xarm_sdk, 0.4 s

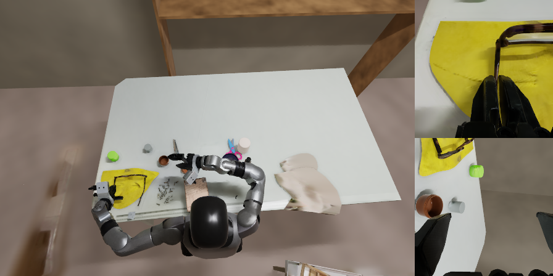R 261 147 179, 18 93 -31, 8 30 95, 81. L 205 455 13, 80 2 -60, 4 -100 1, 3. Camera -90 7 1048, 47 0 -88, -2 -100 -1
right.set_servo_cartesian([260.6, 147.5, 178.9, 107.9, -1.2, 168.7])
right.set_gripper_position(844)
left.set_servo_cartesian([204.7, 455.4, 13.3, 178.6, -52.9, 3.5])
left.set_gripper_position(35)

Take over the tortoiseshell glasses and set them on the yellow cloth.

right.set_servo_cartesian([260.5, 147.6, 179.1, 107.9, -1.2, 168.7])
right.set_gripper_position(847)
left.set_servo_cartesian([203.8, 455.6, 11.8, 179.3, -52.5, 3.0])
left.set_gripper_position(251)
